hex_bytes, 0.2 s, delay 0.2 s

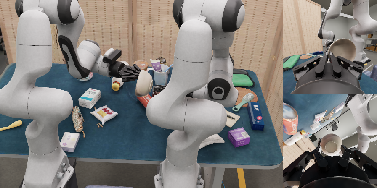R 66 887 1209, -97 1 23, -20 -51 -84, 70. L 8 878 1283, 90 1 -43, -43 -1 -90, 6. Camera 1088, 0 61 80, 100 0 0

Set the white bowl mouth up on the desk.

85A7E76987F390677C0007968D87C87B86347E7FF5
